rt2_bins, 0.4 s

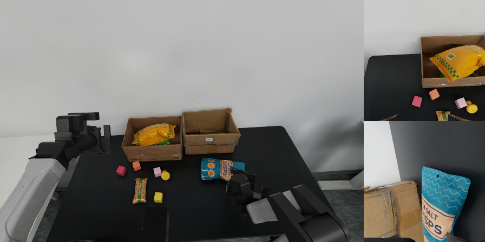R 336 -229 99, 81 -20 -54, -53 14 -84, 73. L 340 299 315, 76 -1 -65, 0 -100 1, 74. Camera -76 -43 887, 70 4 -72, 2 -100 -4

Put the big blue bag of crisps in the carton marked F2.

0 128 128 128 126 128 128 2 128 128 128 128 128 128 1
